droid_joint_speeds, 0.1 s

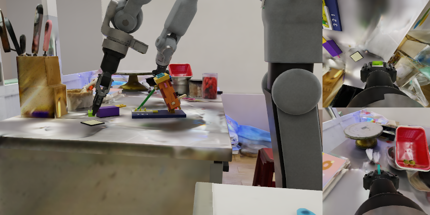R joints -139 -72 30 78 -145 23 28, 554 -537 55, 22 -61 -76, -94 -33 0, 13. L joints 135 66 -52 -84 -1 -6 33, 601 274 68, 31 14 -94, -40 92 1, 50. Camera 256 1110 236, 17 -97 -18, -99 -17 0

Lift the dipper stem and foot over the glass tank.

[0.00, 0.00, 0.00, 0.00, 0.00, 0.00, 0.00, 1.00, 0.05, -0.03, -0.01, -0.12, -0.06, 0.27, 0.00, 0.92]
